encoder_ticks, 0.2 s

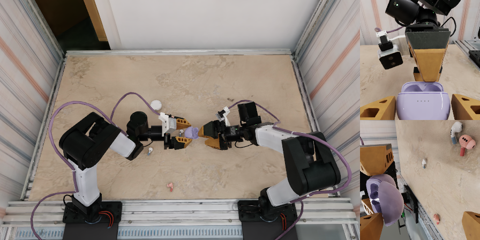R joints 14 88 34 -4 -63 36, 241 -92 103, 2 92 -39, -2 -39 -92, 72. L joints -35 111 33 73 54 2, 249 -33 132, 3 -100 -5, -100 -3 0, 49. Camera -167 -7 962, 49 0 -87, -1 -100 -1
2207,3046,2440,1999,1330,2454,72,1650,3309,2425,2879,2657,2069,49

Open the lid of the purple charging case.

2153,3038,2499,1813,1301,2327,72,1647,3309,2423,2877,2657,2065,5
